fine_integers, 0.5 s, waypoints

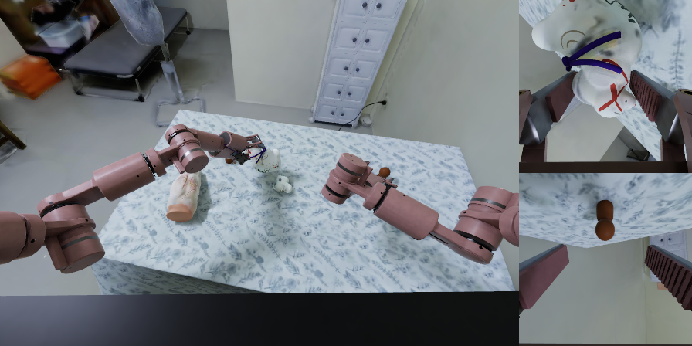R 551 -389 100, 57 -67 -48, 77 64 1, 81. L 638 10 107, 50 -52 -69, -15 74 -66, 58. Base. Head 0 52. Camera 60 0 722, 62 0 -78, -1 -100 0
55105,-38878,10013,9011,19149,-5181,8070,63831,1009,10708,-4486,25077,-8998,5849,0,0,0,2,9058

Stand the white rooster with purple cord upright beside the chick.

55106,-38881,10014,9020,19146,-5167,8124,67472,-401,6986,-1097,23701,-7446,1748,-2,-1,-1,1,9057
